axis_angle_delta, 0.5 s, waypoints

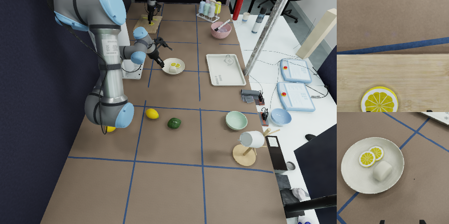R 298 -152 182, 32 26 -91, 63 -77 0, 48. L 114 661 53, -12 -1 -99, -13 -99 2, 75. Camera 418 -1120 1000, -4 56 -82, 100 7 0

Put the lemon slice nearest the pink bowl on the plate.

right position: 0.0 0.0 0.0; rotation: -0.28 -0.66 -0.70 0.1; gripper: 4.8
left position: -0.8 2.9 0.4; rotation: 0.86 0.01 -0.51 1.2; gripper: 7.4
